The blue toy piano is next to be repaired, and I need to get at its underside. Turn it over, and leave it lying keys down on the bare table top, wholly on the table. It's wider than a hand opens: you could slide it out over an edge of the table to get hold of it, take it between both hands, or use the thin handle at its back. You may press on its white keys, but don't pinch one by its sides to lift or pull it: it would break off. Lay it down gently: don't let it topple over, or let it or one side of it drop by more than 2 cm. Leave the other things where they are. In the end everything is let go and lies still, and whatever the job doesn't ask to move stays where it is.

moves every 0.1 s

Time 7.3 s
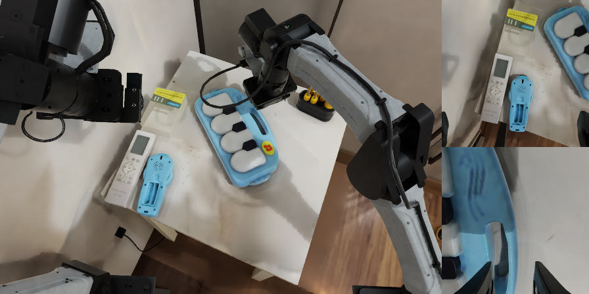C565 R523661354493599514591501542031 L455604320504589546600499494098

R497518499497498498500
R497517500
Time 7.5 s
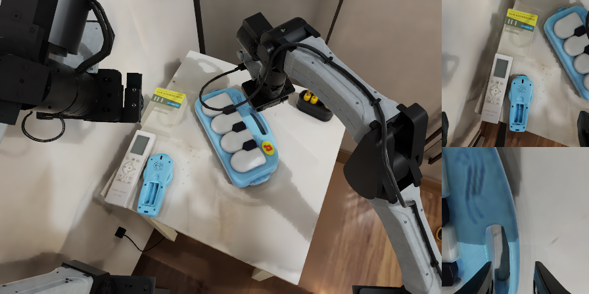C565 R522664354494599512590500543031 L455604320504589546600499494098

R498515501
R499514500
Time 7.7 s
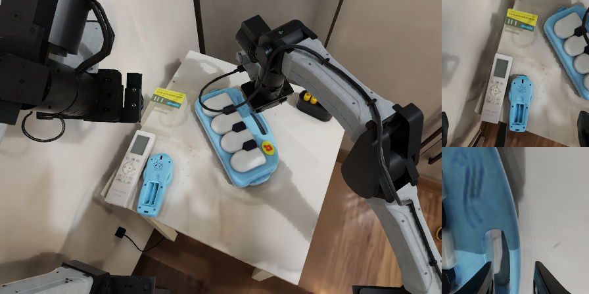C565 R522666354494599512590500543031 L455604320504589546600499494098

R499515500
R499518499
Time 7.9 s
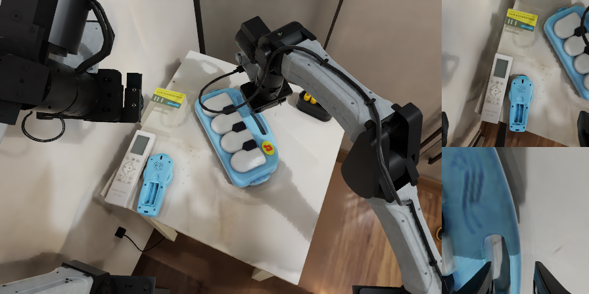C565 R522667355494599512590500543031 L455604320504589546600499494098

R500518499
R499517499
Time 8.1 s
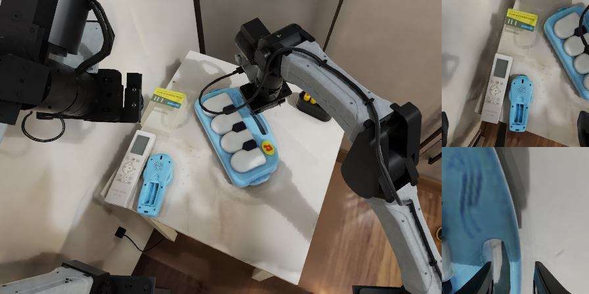C565 R522668355493599513590500543031 L455604320504589546600499494098

R500520498
R500519498
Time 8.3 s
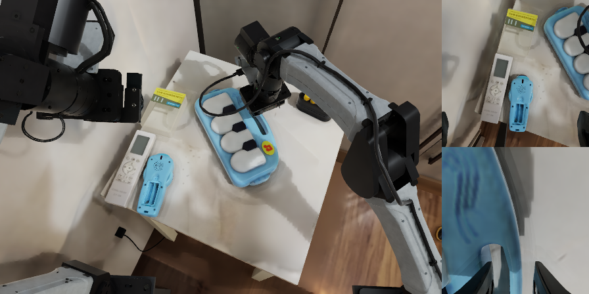C565 R522670355494599512590500543031 L455604320504589546600499494098

R500516498
R500515498
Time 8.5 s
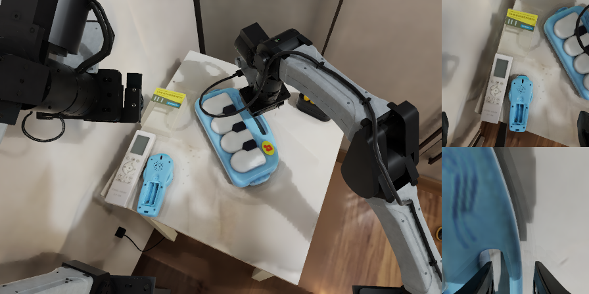C565 R521671355493599513590500543031 L455604320504589546600499494098

R501517497
R502517496
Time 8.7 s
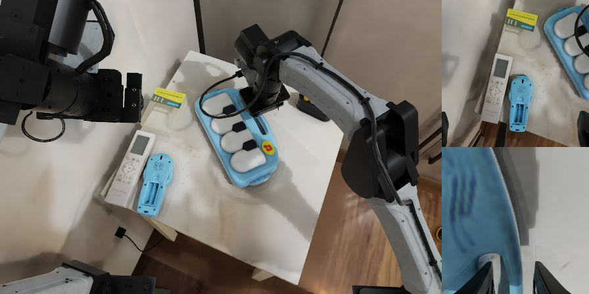C565 R521672355493599513590500543031 L455604320504589546600499494098

R502516495
R501514496
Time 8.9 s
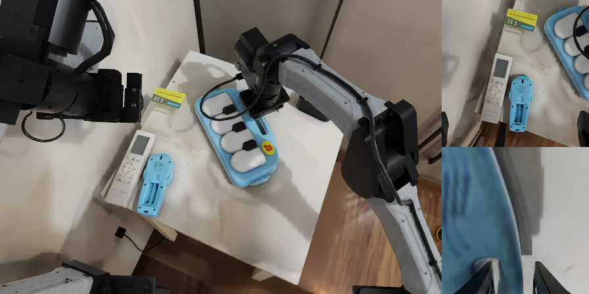C565 R522674355494599512590500543031 L455604320504589546600499494098

R501510497
R501507497
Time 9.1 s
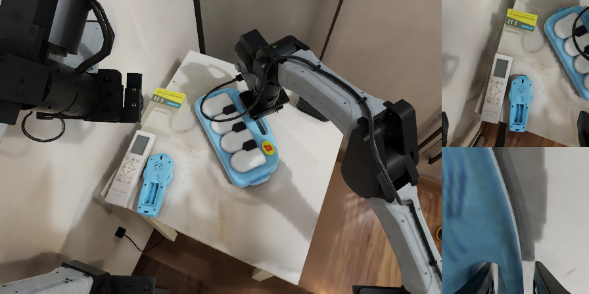C565 R522675355494599512590500543031 L455604320504589546600499494098

R501506497
R501506496
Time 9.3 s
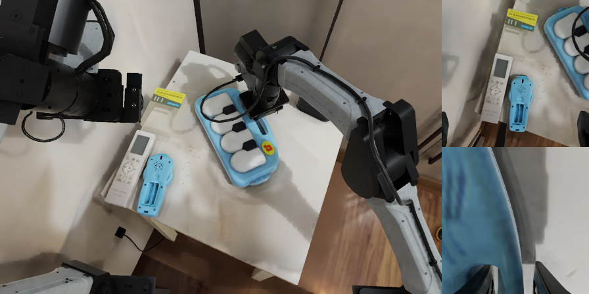C565 R522675355494599512590500543031 L455604320504589546600499494098

R501504497
R501504497
R501504496
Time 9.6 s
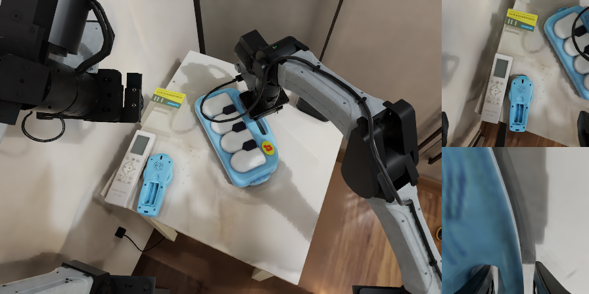C565 R522675355494599512590500543031 L455604320504589546600499494098

R501504497
R501503497
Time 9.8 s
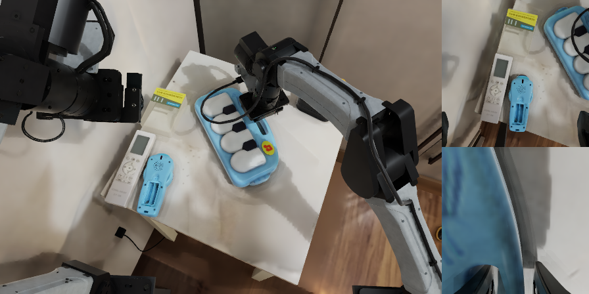C565 R522676355494599511590500544031 L455604320504589546600499494098

hold
hold
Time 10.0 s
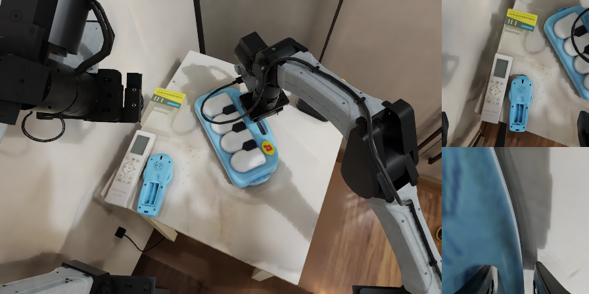C565 R522676354494599511590500544031 L455604320504589546600499494098

hold
hold
hold
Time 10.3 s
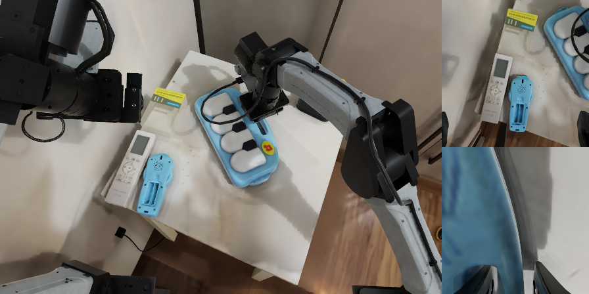C565 R522676354495599511590500544031 L455604320504589546600499494098

R500500500500500501470
R500500500500500501470
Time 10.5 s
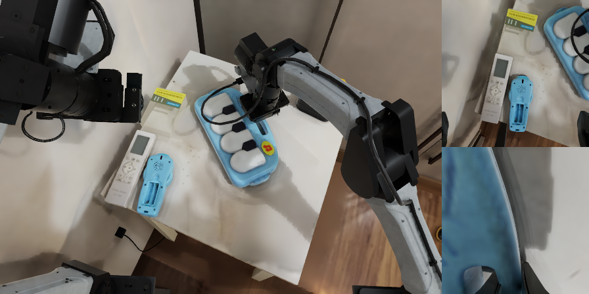C565 R522677354495599511590500544012 L455604320504589546600499494098

R500498500501500501488
R499498500500500501490
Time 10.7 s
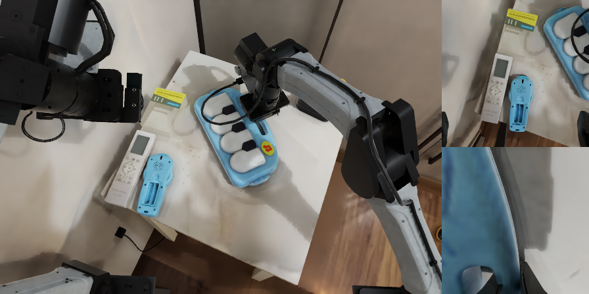C565 R522677354495599511590500544011 L455604320504589546600499494098

R499498500500500501490
R499498500500500501490
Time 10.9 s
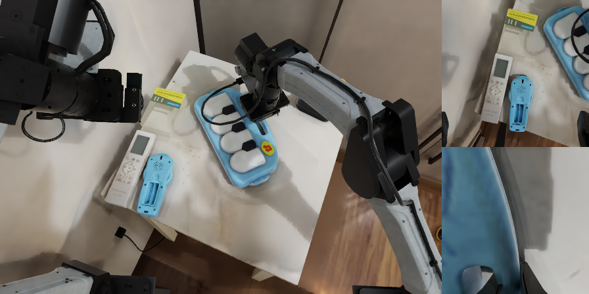C565 R522677354495599511590500544011 L455604320504589546600499494098

R499495500 L502501499501502499460
R499491500 L504502498502504498460
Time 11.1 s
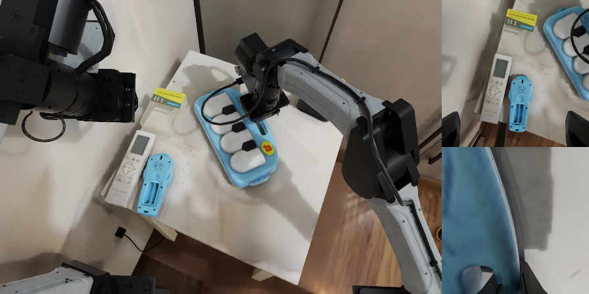C565 R522677354495599511590500544011 L455604320504589546600499494080

R499483498502498504490 L509505495505507495460
R499476497503497506490 L512505493507510493471
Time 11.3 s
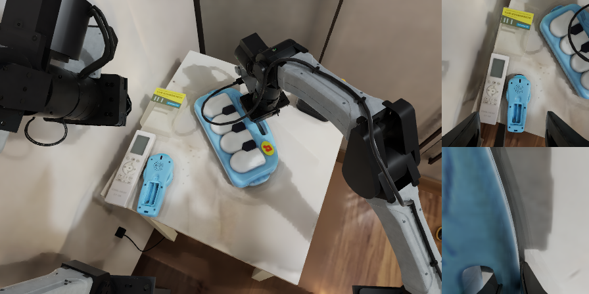C565 R522677354494599511590500544011 L456607319507588547600497491043

R499465493505493511490 L518504491510514491480
R497454491508491516490 L523503492513517489494
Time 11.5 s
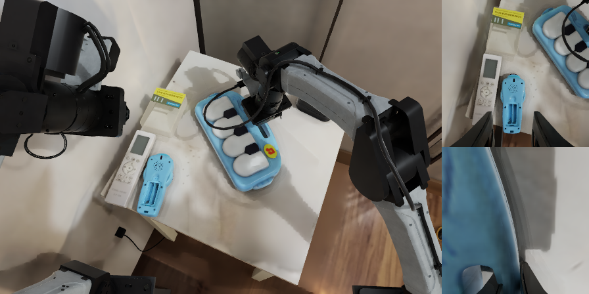C565 R523677351493599511588501547011 L457608317513586549599493485031

R493443489511488522490 L526505493514519488500
R488432493515487527490 L527505494514521487500
